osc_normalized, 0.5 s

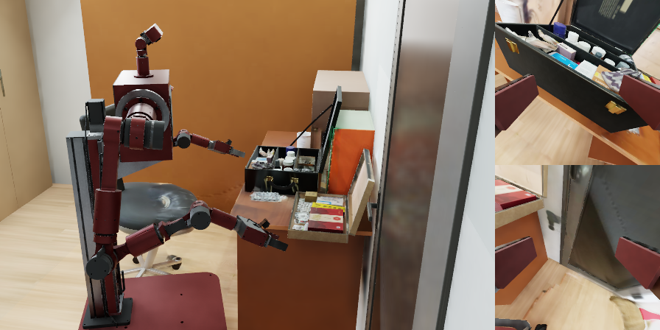R 425 -405 110, 89 -3 -46, 8 -97 22, 92. L 399 428 136, 93 2 -38, 14 -94 30, 92. Camera 129 -1766 887, 13 93 -34, 99 -14 0

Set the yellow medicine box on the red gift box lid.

[0.594, 0.362, 0.309, 0.189, 0.477, -0.325, -0.99, 0.288, -0.298, 0.375, 0.067, 0.077, -0.097, -1.00]
